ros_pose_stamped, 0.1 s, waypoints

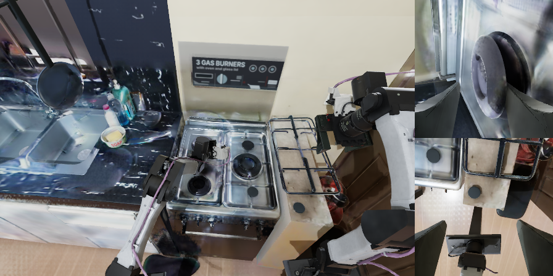R 273 -354 306, 43 0 -90, -1 -100 -1, 87. L 618 31 -28, 82 -38 -42, -47 -5 -88, 52. Camera -114 51 821, 67 -3 -74, -8 -100 -3
right_pose: {position: {x: 0.2735, y: -0.3536, z: 0.3058}, orientation: {x: -0.975, y: 0.007, z: -0.220, w: 0.002}}
right_gripper: {position: 0.0870}
left_pose: {position: {x: 0.6180, y: 0.0314, z: -0.0275}, orientation: {x: -0.538, y: 0.650, z: -0.483, w: 0.234}}
left_gripper: {position: 0.0516}

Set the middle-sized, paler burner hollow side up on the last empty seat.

right_pose: {position: {x: 0.2735, y: -0.3534, z: 0.3060}, orientation: {x: -0.975, y: 0.007, z: -0.221, w: 0.002}}
left_pose: {position: {x: 0.5974, y: 0.0264, z: -0.0297}, orientation: {x: -0.566, y: 0.645, z: -0.476, w: 0.193}}
left_gripper: {position: 0.0522}
